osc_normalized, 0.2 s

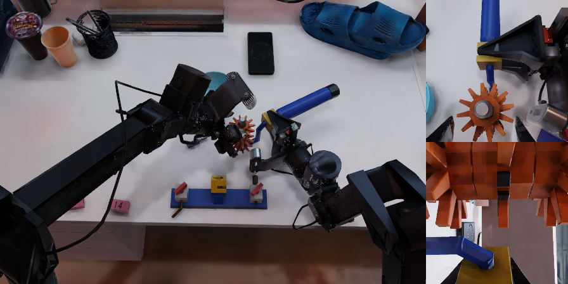R 465 -91 92, 85 53 -1, 1 1 100, 34. L 414 -10 157, 37 -60 -71, -85 -53 1, 46. Camera 17 -3 843, 46 5 -89, 5 -100 -3

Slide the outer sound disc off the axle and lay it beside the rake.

[0.000, 0.000, 0.000, 0.000, 0.000, 0.000, 0.47, 0.029, -0.051, -0.066, -0.003, 0.005, 0.011, -0.02]
